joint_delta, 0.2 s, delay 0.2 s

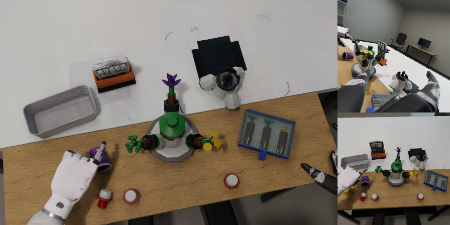R joints 16 -37 -8 -43 25 14 -18, 341 -283 220, 67 74 5, 69 -65 33, 92, tips 1 72 171, 2 176 175, -12 94 122, -29 102 125, -46 105 121. L joints -9 29 2 -23 65 -25 -17, 419 209 111, 61 -17 -77, 53 -64 56, 67, tips -4 92 160, -4 178 159, 11 110 106, 31 106 108, 49 108 108. Camera 181 63 1005, 34 -5 -94, -15 -99 0

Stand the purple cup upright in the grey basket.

L561564418499695508696505i500500500
